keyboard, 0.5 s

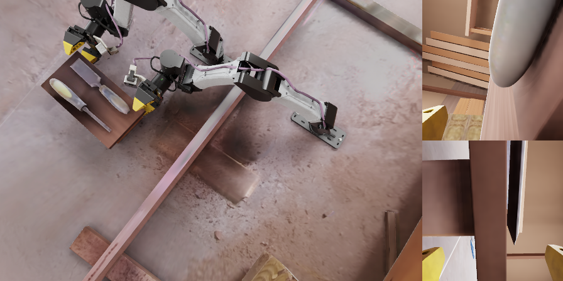R -458 838 439, -46 0 -89, 0 -100 0, 83. L -231 814 247, -59 -5 -81, -18 98 7, 85. Camera 954, 0 98 18, 100 0 0

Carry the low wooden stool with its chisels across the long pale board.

R> d1 L> a1 k1 l1
